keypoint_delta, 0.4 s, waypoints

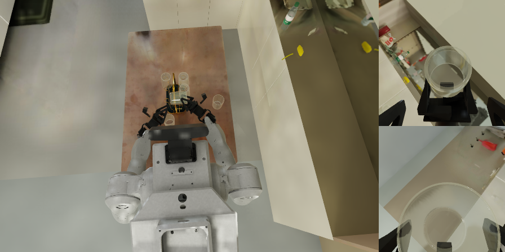R -44 1076 534, -76 -45 47, -6 77 64, 78. L -141 1113 485, 66 -44 61, 6 -78 -63, 89. Camera 1410, 0 95 32, 100 1 0

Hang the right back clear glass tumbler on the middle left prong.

R500500500499510508501489491 L538464543500495496500500503
